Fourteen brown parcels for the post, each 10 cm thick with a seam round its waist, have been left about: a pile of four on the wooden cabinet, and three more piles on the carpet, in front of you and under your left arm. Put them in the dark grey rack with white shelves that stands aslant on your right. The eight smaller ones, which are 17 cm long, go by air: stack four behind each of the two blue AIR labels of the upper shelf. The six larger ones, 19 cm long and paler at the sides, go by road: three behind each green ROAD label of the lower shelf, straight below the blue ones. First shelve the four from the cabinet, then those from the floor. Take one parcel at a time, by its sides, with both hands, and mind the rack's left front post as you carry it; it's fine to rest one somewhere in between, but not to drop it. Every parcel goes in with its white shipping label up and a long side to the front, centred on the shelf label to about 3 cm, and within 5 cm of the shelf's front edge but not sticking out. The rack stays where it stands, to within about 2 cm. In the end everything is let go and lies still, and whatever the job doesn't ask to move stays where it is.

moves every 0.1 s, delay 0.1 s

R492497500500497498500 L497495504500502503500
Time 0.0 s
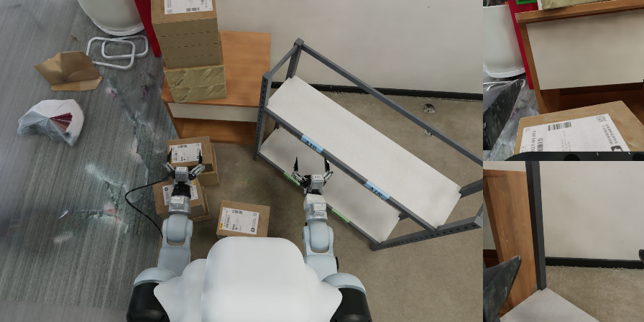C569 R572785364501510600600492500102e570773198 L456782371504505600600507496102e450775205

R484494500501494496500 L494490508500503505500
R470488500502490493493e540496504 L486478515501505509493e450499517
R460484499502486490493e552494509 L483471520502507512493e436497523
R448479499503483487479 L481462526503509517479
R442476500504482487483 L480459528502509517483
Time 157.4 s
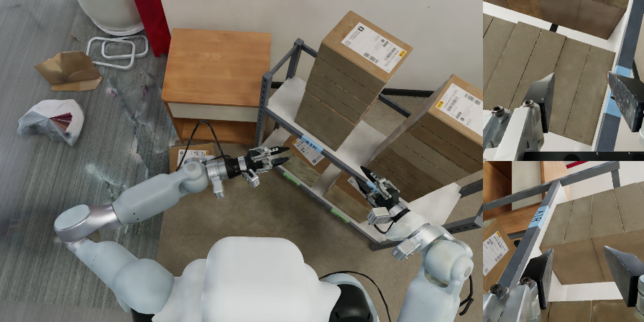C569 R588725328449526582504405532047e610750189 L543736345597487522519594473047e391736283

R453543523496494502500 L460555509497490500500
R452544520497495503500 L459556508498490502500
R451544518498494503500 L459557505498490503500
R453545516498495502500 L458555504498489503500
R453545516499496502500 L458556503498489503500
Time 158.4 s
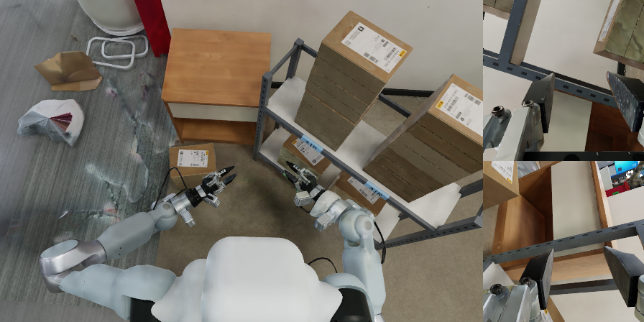C569 R543773348437527573502407536047e601767204 L500789349583495556523594476047e383739259

R454550508502497501500 L449549498499488507500
R455550507502497501500 L448548496498488507500
R455552506502497501500e492510516 L446545496498488507500
R455551504503497500500e499508520 L444543496498488508500
R456555502502497499500 L442542496498488508500e500502484
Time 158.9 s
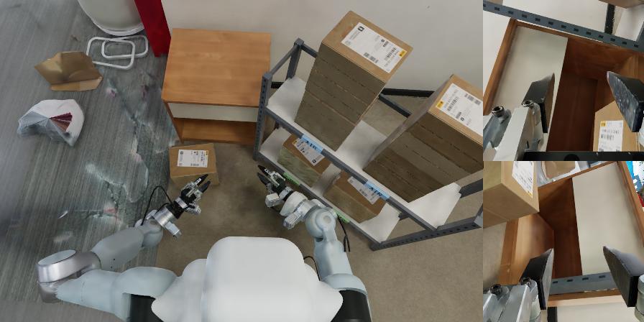C569 R521798353434522571501405531047e591775211 L474811349568504573517596479047e382738252

R456553501502497500500 L441538496497488509500e499501484
R457553501503497499500e492510527 L440536497497487509500
R460552501504497499500e496508531 L441530498498488509500
R462551499504496498500 L443529497498489509500
R468543498502497498500 L451523499498491508500
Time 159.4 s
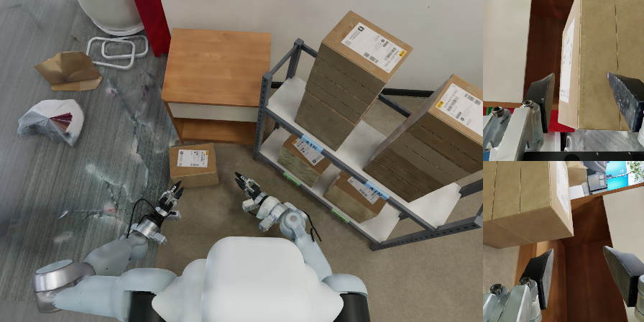C569 R499822354430518569498403523047e586779223 L444829348550516585508597477047e381738247

R474535499502498499500 L459519499498492506500
R483524500e499503521 L471512500499494504500
R488518500501499499500e505501519 L480508500499497504500
R494509500 L490503501
R498504500 L494501501
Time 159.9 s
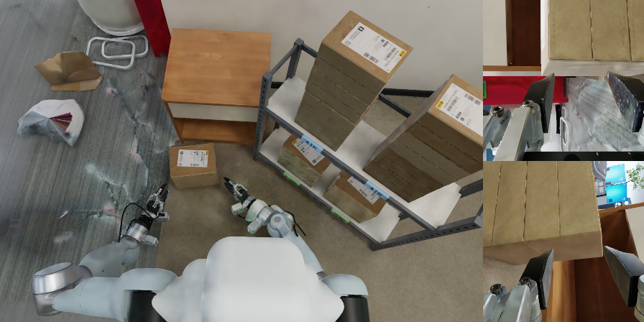C569 R489835354428516568497402520047e582782232 L429836348539522589502597475047e381738245

L498500501
hold
R499499501
R499499501
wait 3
R498501508 L498502508
R497502516 L497503516
R496504528 L496503529
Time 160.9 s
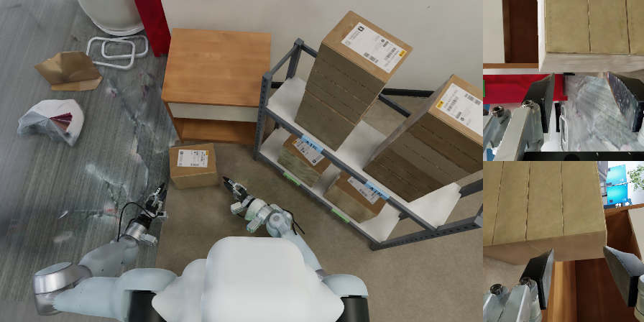C569 R488836356428516568496402520047e582782236 L428837350539523589501597474047e381739246

R496507535e496500540 L495504537
R495507537e496498543 L495504540
R493509534 L495504538501499500500
R491508527 L499503531
R490506521 L502502525
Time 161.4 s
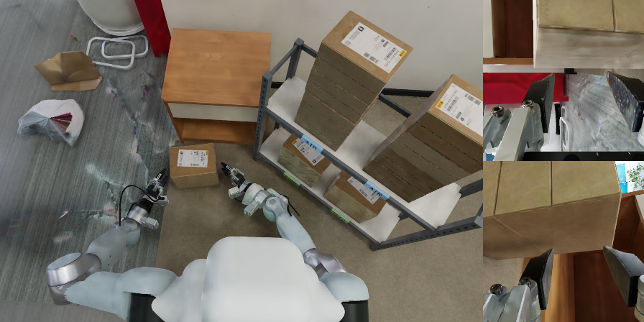C569 R485839373428516568496402519047e578782253 L427840366538523589502597475047e386746252

R491506512e496496521 L505501517
R489504507e499496518 L508500513
R489504501 L511500507
R489502499 L512499505
R489500498 L512498503
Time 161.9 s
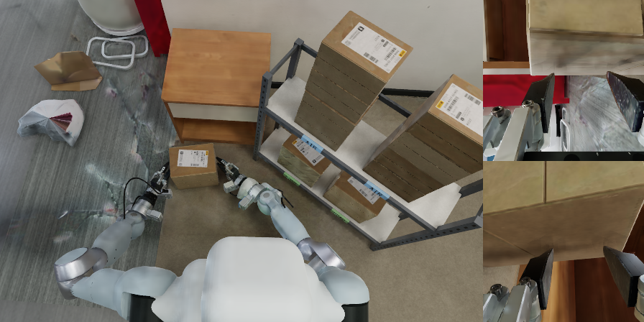C569 R480840379428516568496402519047e575780261 L430841373538523590501597475047e389749255

R490499498 L512497502
R492493497e509497506 L511491501
R493487496e515497505 L511486501
R492479495 L510479501
R491475496 L509476501
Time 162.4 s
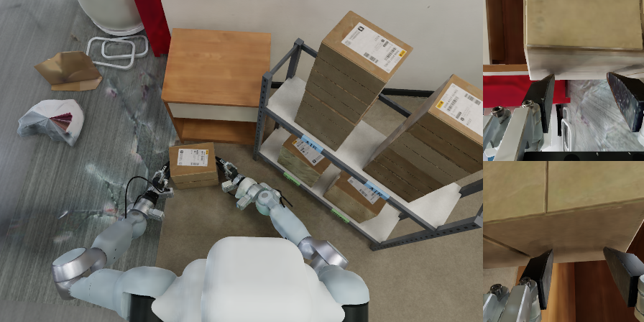C569 R479838379430518569495402520047e577780262 L431838373537524590500597474047e388747254

R492482496 L510483500e496495494
R494491497 L511492500e500501495
R494496497 L511497499
R494497497 L512498499
R494496497 L511498500
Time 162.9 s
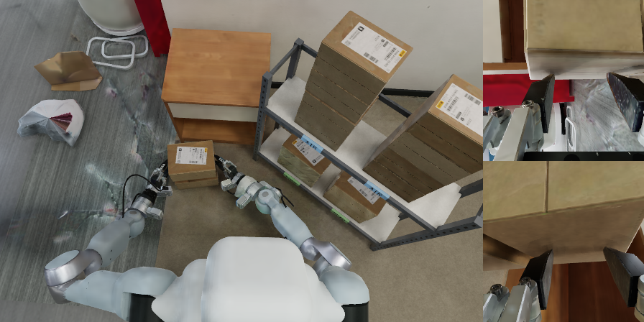C569 R479834379429517569495402520047e579780261 L430834374536523590500597475047e385744252

R494497497 L511498500
R494497496 L510498500
R494497496 L510498500
R494497496 L510498500
R494496497 L510498500
R494496497 L510498500
R494496496 L510497500
R494496496 L509497500
R494497497 L509498500
R494497497 L510498500
R494497497 L510498500
R500493494500500501500 L516494499500503499500
R507489492500502501500 L522490499500505499500
R519481488500505501500 L534481500501508498500
R528474484500507501500e532497472 L543476500501510498500
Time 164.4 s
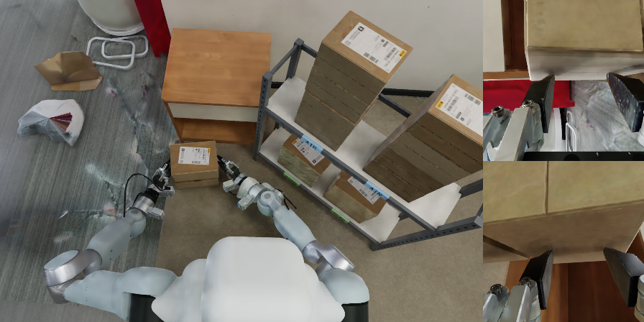C569 R483832378432518571496402520047e583780257 L435832373540524589499597474047e385743253

R539467480501509501500e540493464 L555469499501513498500
R544462476501510501500 L560464498501515498500
R546459474501511502500 L563460497501515497500
R545457475501511502500 L564460495501515497500
R545457474500511501500 L564460493500515498500
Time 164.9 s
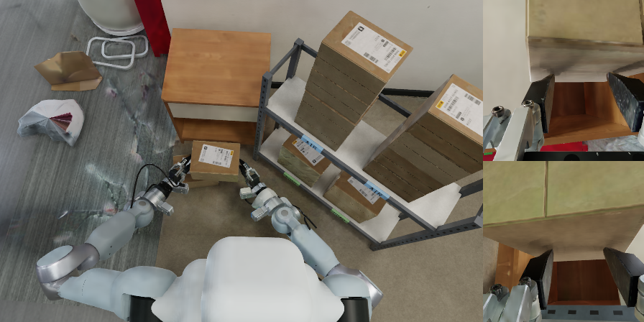C569 R508818368448518584499402521047e601775237 L460818372558523578495597475047e382739255

R545457473501510501500 L564459491500514498500
R544456473501510502500 L564457489501513498500e501501503
R545457473501510501500 L565459486501513498500e503505504
R545457473501510501500 L566458486501513497500
R546458474501510501500 L566459485500513497500
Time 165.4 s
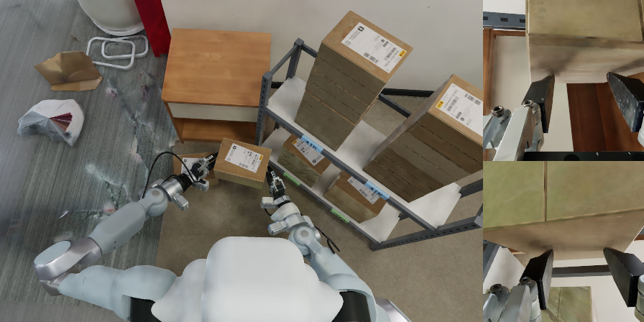C569 R535800354468519593503402521047e615762216 L489800368574524563490597476047e383738259

R547460475501509501500 L567459485500512497500
R548462476501509500500 L568461485501512497500
R550466478501510500500e509462461 L570466485501511498500
R551470479501511500500e501464458 L571470485500510498500
R554477481500511500500 L574476484500510498500e531531523
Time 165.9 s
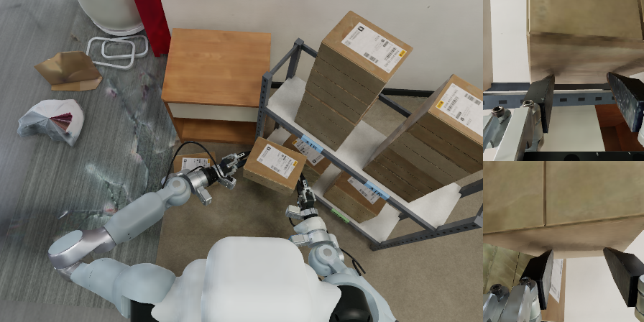C569 R560785343485519597506402520047e624745200 L517785363583523551487597478047e388743266

R555481483500511499500 L574481485500510498500e537533524
R556485485501511499500e490472467 L574485487500509498500
R555489487501510499500e482479466 L573490488500508498500
R557495488500510499500 L574497487500507499500
R557498490500510499500 L574501488500506499500
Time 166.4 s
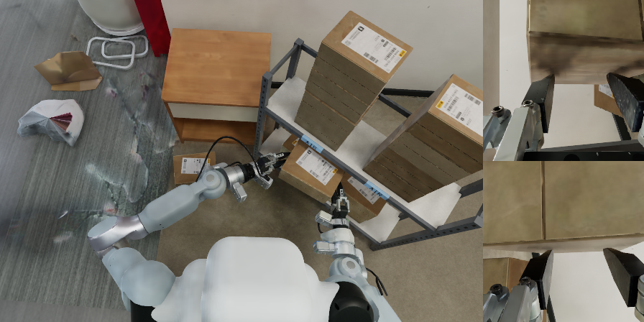C569 R595778332511520597510402519047e620729181 L555778359589522539485597480047e409758281

R557501491500510499500 L573504488499506499500
R556503492500509499500e485497486 L572506488499506500500
R555505493500508498500e487501489 L571508488500505500500e558514515
R555507494500508499500 L569510487500504500500e558511512
R547507495500507499500 L560512488499503500500
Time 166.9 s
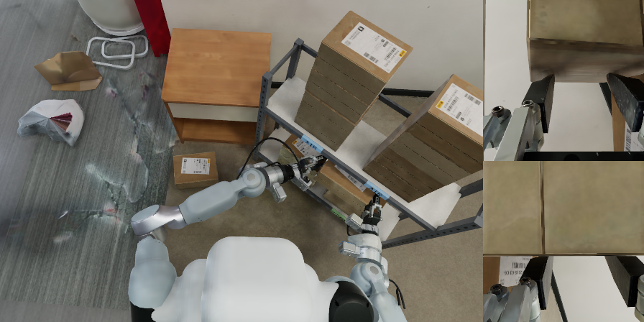C569 R627781326531521593512402518047e613726174 L589780356591522534484597482047e436766291

R539505497500505499500 L552510489499504500500
R526502501500502500500 L539507491499503500500
R518501502501501499500 L529505491
R506504504 L517507492e510495508
R498507504 L509510492e502494508
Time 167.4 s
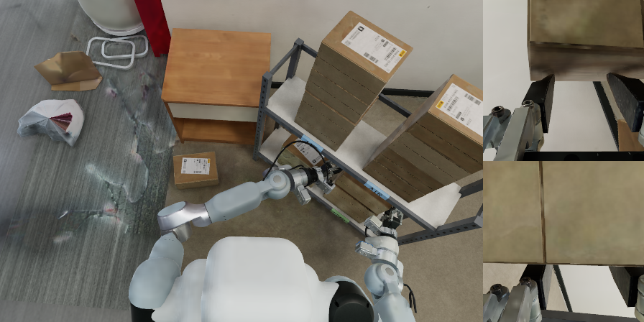C569 R645785322540521589512402518047e612727174 L608785354592523532483597481047e454768294

R493507504 L505511492
R493506504 L504509492
R494502504 L503505493
R495501503 L503503493
R500500499 L499502496e495493508
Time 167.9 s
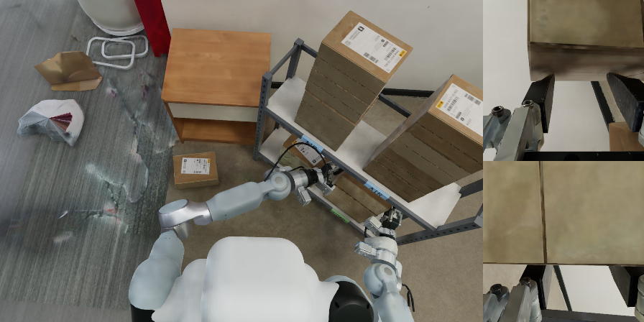C569 R646788322540520589511402517047e612729175 L609788355592523532483597481047e454766296

R504500496 L495501500e491491510
R508500494 L492501504
R511500492 L489501507
R508500494 L492502506
R504500497 L496501505
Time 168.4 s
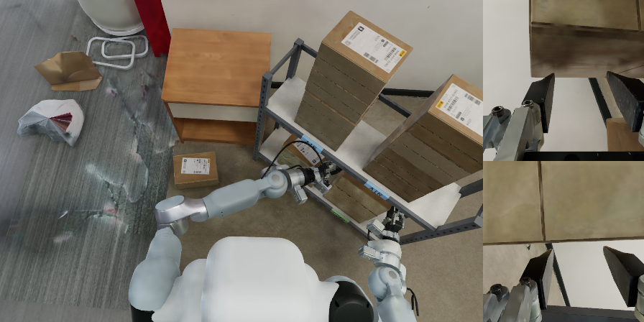C569 R648788320538520590512402517047e612727174 L606788355593522530483597481047e451764298

R502500500 L498501503
R502500500 L498501503
L498501503
L498501503
L498501502
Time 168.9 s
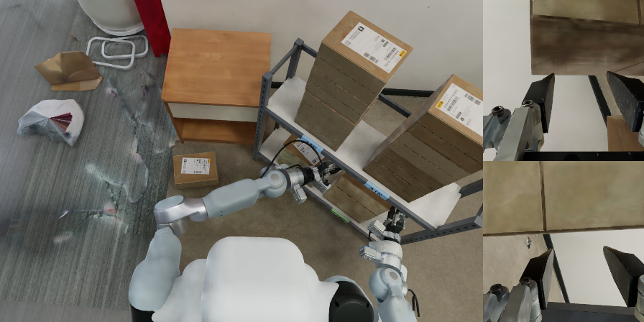C569 R648788320538520590512402517047e612727174 L606788355593522530483597482047e451764298

L498502502
L499501502
hold
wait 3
R496504492499499501500 L492500498500499499500
R492508483498498501500 L483499496
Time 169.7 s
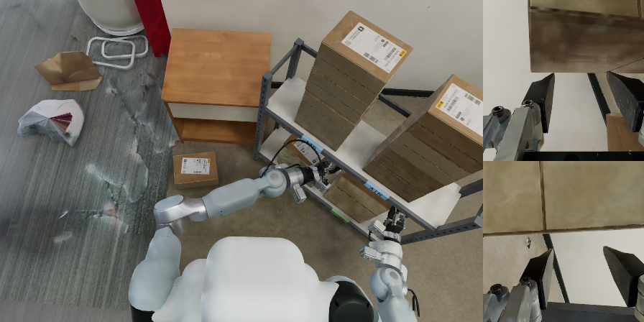C569 R648789319538520590512402517047e612726173 L605788356593522531483597482047e449764298

R483517470497495502494 L468500491500498497500
R475523463496493502494 L458497488500496495500
R467534457494492503483 L446503485499495495500
R459537458494490504486 L440502483499495494500
R454538469494488504476 L436508485498493495500
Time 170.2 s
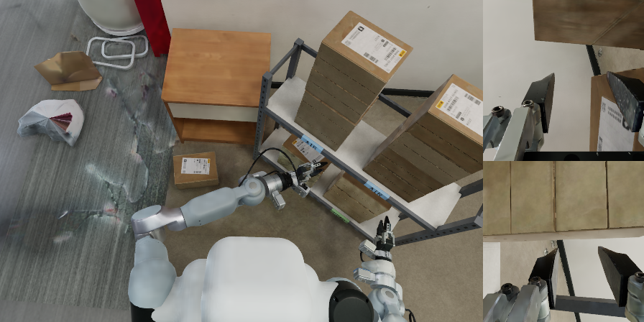C569 R635798304526526593513404523034e609718168 L583789354591516538491598480047e431765289

R452537479494487504483 L437512486498493496500
R449534494495486505482 L440519487498492496500
R447533504495486506490 L440524490497491497500
R446531516496485505490 L441530490496491499500
R445530521497485505500 L441530494497491499500
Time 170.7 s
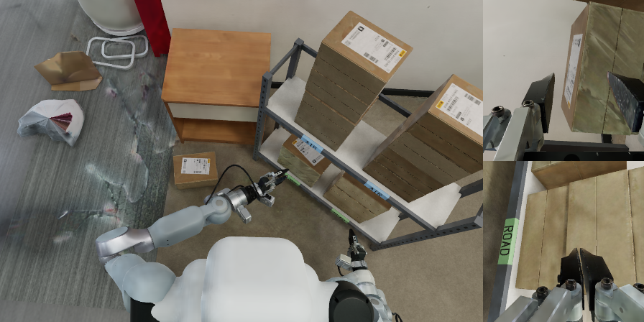C569 R612814299502535594514407534004e613718171 L553797350586512550500597477047e409763273

R444527526498485505500 L442532494497491500500e479493466
R444525527498485504500 L441536494497490501500e482493467
R444523529498485504500 L440536494497490501500
R443522530498485504500 L440537494496490502500
R442521530498486503500 L439536495497490503500
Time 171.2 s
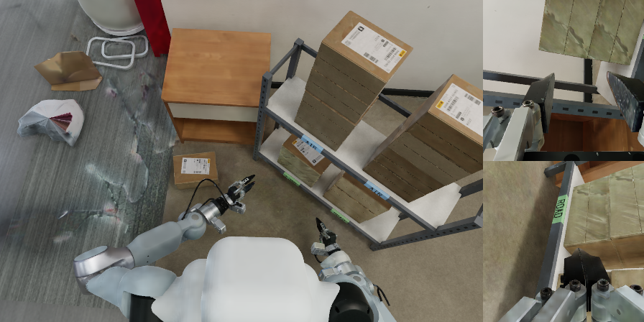C569 R583828313474538589511410542000e619735184 L522813349576514564505596473047e397758257

R442520530499487503500 L440535494497489503500
R440519530499487503500 L439536493497489503500
R441519530498487502500 L440534492497490503500
R440517530499488502500 L439534493497490504500e494494480
R439517529499489502500 L439532494497490505500e496496480
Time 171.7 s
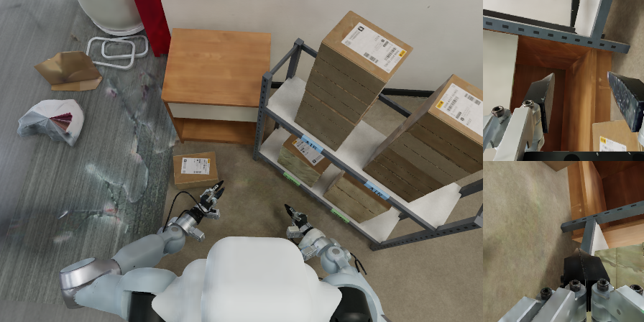C569 R550839331449538577504412547000e614757204 L487831348560521577506595470047e391753248

R438518526498489501500 L439531495497489505500
R438518525499490501500 L438530496498489504500
R437518524499491501500 L439529497498490505500
R437519521498492500500 L439529497498490506500
R439518519498492500500 L441526500498490505500
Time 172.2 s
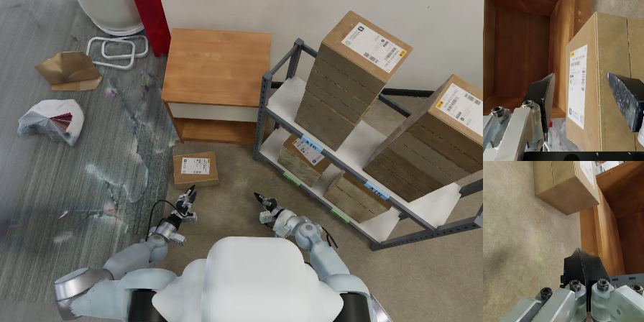C569 R518848345435539566497413549000e601774223 L455845348542528586505594467047e390751241

R440518516499493501500 L443526500498490505500
R450517513499495500500 L453521501499491504500
R458515509499496500500 L462518501499493503500
R472511506499497500500 L475513501499495502500
R480507503499497500500e495501519 L482509501499497502500
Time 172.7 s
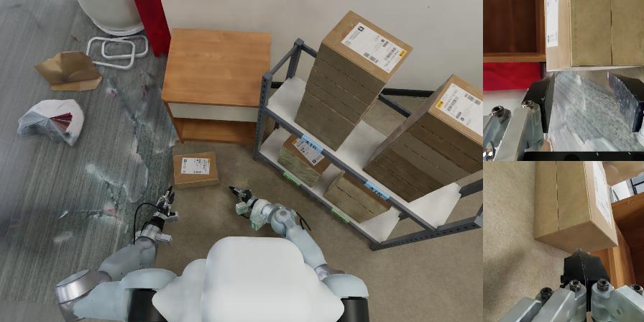C569 R492855353429539559494413549000e586781239 L431856350526532591503594466047e391753240

R491504501e502499512 L492504500
R497502501 L498501500e503503496
R500502500 Le503503495
L502501499
L502501498
